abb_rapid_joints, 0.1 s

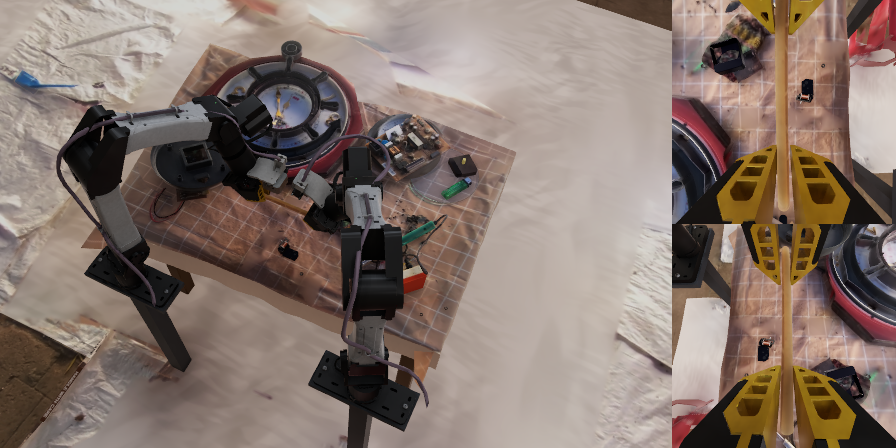R joints 28 92 60 -35 -34 -54, 263 -29 123, 1 65 -76, 100 0 1, 11. L joints -24 92 67 -54 23 64, 264 92 120, -1 -42 -91, -100 0 1, 10. Camera -401 -417 1281, 48 24 -84, 45 -90 0
T_ROB_R: MoveAbsJ [28.3,91.7,59.6,-34.8,-34.2,-54.2], vmax, fine, tool0;
T_ROB_R: g_MoveTo 10.7;
T_ROB_L: MoveAbsJ [-24.3,92.3,66.5,-54.4,22.9,64.0], vmax, fine, tool0;
T_ROB_L: g_MoveTo 10.4;

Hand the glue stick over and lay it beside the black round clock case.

T_ROB_R: g_MoveTo 46.2;
T_ROB_L: MoveAbsJ [-24.1,92.1,66.6,-54.4,22.7,63.9], vmax, fine, tool0;
T_ROB_L: g_MoveTo 0.0;
